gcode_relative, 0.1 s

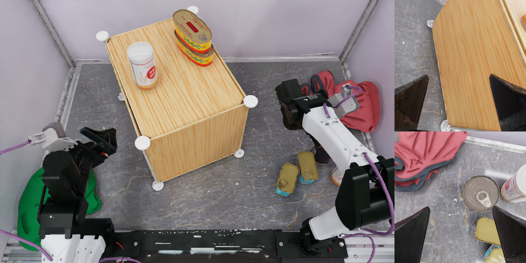R 316 -356 177, 31 -81 -50, -95 -30 -11, 84. L 237 292 254, 98 4 -20, 15 -82 56, 84. Camera -156 1 961, 50 3 -86, 1 -100 -3

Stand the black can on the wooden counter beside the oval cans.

T1 G91 G1 X-1.2 Y2.5 Z-6.6 A-0.3 B0.0 C-0.3 S84.0
